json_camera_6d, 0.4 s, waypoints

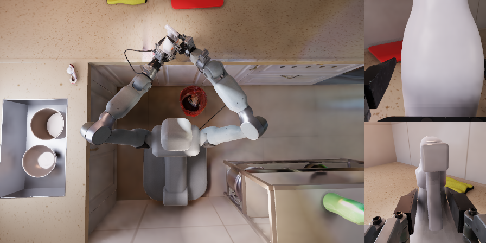R -62 -452 965, -75 -66 7, 66 -75 9, 36. L -59 -452 1056, 56 -83 9, 83 56 -1, 90. Camera 1942, 4 -8 -100
{"right": {"position": [-0.062, -0.452, 0.965], "rotation": [0.004, -0.110, -0.994, 0.659, -0.747, 0.085], "gripper": 0.036}, "left": {"position": [-0.059, -0.452, 1.056], "rotation": [0.045, -0.076, -0.996, 0.830, 0.558, -0.005], "gripper": 0.090}}

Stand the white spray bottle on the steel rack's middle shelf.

{"right": {"position": [-0.062, -0.452, 0.965], "rotation": [0.004, -0.110, -0.994, 0.660, -0.747, 0.085], "gripper": 0.000}, "left": {"position": [-0.088, -0.409, 1.050], "rotation": [0.047, -0.079, -0.996, 0.830, 0.558, -0.005], "gripper": 0.090}}
